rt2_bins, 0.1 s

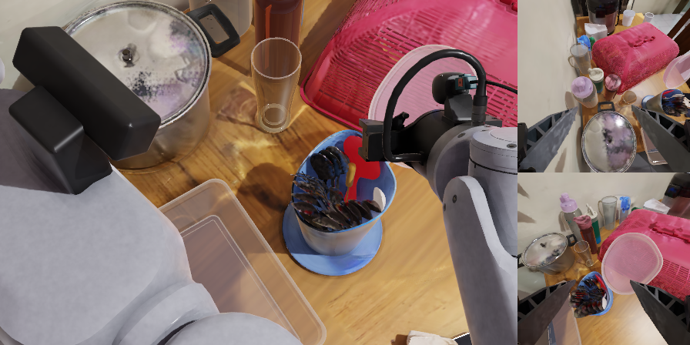R 354 -102 319, 41 56 -72, 75 -65 -8, 82. L 353 293 419, 54 -17 -82, -27 -96 2, 83. Camera -38 -258 971, 33 32 -89, 70 -72 0

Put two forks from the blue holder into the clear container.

0 116 150 129 120 123 154 2 128 128 128 128 128 128 0
